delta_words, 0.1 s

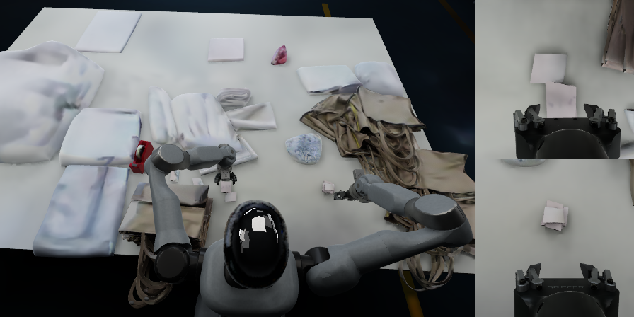R 543 1201 549, 2 97 25, 100 -1 -3, 68. L -45 1304 678, 0 100 0, -100 0 -7, 76. Camera 1343, 1 84 55, 100 -2 0

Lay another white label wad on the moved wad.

R right 0 tipaway 0 open 1 L down 7 close 1
